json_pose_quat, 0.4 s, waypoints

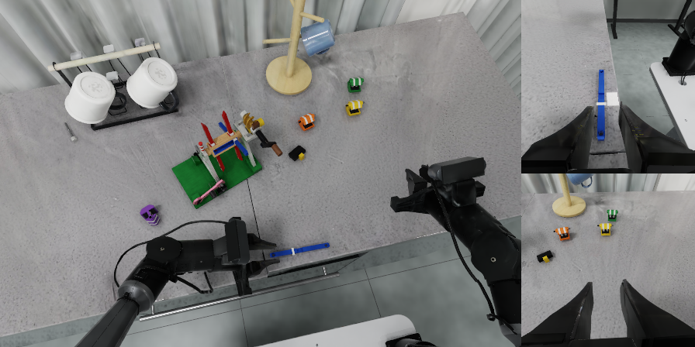R 327 -337 177, 82 1 -57, 1 -100 0, 27. L 257 -40 58, -6 -88 -46, -100 6 3, 24. Camera 141 -2 759, 39 -7 -92, -20 -98 -1
{"right": {"position": [0.327, -0.337, 0.177], "rotation": [0.003, -0.887, -0.003, -0.461], "gripper": 0.027}, "left": {"position": [0.257, -0.040, 0.058], "rotation": [0.385, 0.593, -0.617, 0.347], "gripper": 0.024}}

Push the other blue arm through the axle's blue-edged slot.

{"right": {"position": [0.328, -0.337, 0.177], "rotation": [0.000, -0.887, -0.001, -0.462]}, "left": {"position": [0.263, -0.042, 0.039], "rotation": [0.359, 0.608, -0.617, 0.349], "gripper": 0.025}}
